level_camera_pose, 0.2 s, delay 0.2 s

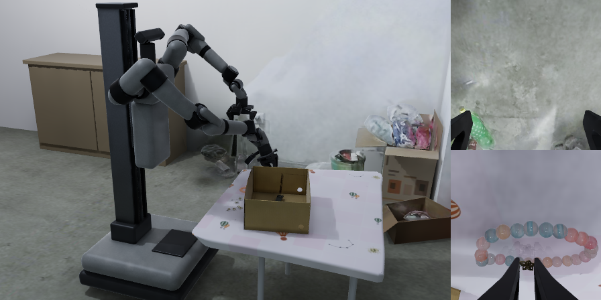R 217 804 1918, 40 90 -19, 42 0 91, 12. L 78 658 2168, 0 100 0, -95 0 32, 89. Camera 830, 0 34 94, 100 0 0
R554701730540590481542500591012 L520665792500600500405500532089

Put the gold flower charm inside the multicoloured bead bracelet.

R556703730539590482542500591000
